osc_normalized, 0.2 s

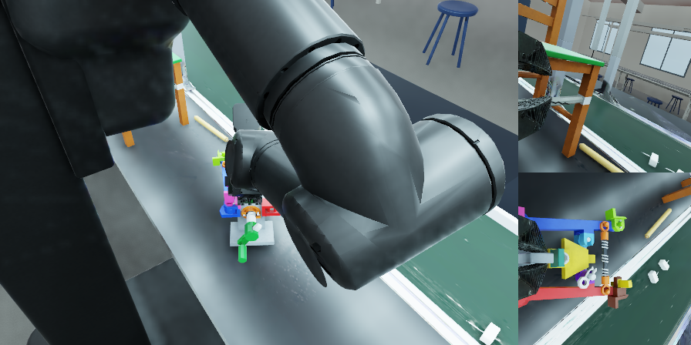R 151 -89 142, 35 54 -76, 85 -53 1, 12. L 77 358 192, 84 52 -17, 2 -34 -94, 27. Camera -169 -601 717, 42 62 -66, 83 -56 0

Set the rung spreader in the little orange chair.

[-0.010, 0.155, 0.002, 0.004, -0.001, 0.106, 1.00, 0.000, 0.000, 0.000, 0.000, 0.000, 0.000, 0.43]
